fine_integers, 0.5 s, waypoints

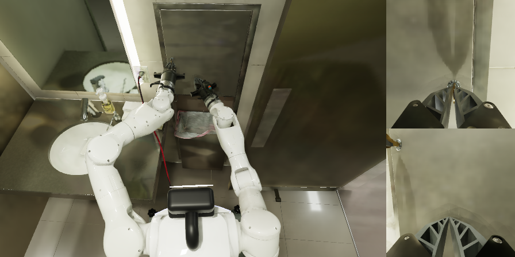R 785 -31 248, 90 44 5, 44 -90 0, 0. L 792 90 357, 100 -10 -1, 10 100 -1, 3. Camera -110 -8 1101, 56 0 -83, -3 -100 -2
78493,-3103,24767,-19089,-4462,-20132,0,79175,8964,35706,733,15762,-813,262

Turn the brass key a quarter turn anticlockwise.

78496,-3190,24738,-19092,-4453,-20138,0,79840,8761,35699,778,15703,-855,42
